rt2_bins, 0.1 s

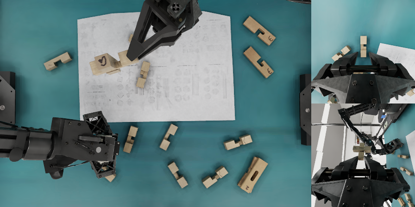R 81 39 313, -72 70 0, -1 -1 -100, 19. L -89 157 15, -6 26 -96, 97 23 0, 41. Camera -4 6 698, 2 0 -100, 1 -100 0

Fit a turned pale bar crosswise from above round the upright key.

0 128 128 128 128 128 128 255 128 128 128 128 128 128 114
